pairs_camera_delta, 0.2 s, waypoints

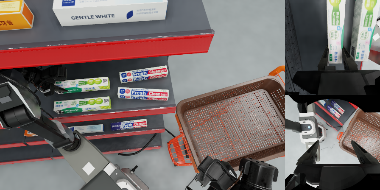R 181 245 559, -36 1 93, 72 -63 28, 105. L -325 -38 772, 48 23 85, 11 94 -31, 34. Camera 749, 0 -40 -92

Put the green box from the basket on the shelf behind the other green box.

R: position x=+0 y=+0 z=+0 rotation rx=+0.0 ry=+0.0 rz=+0.0 grip=+1 | L: position x=+0 y=+5 z=+10 rotation rx=-2.4 ry=+0.4 rz=-0.2 grip=-11
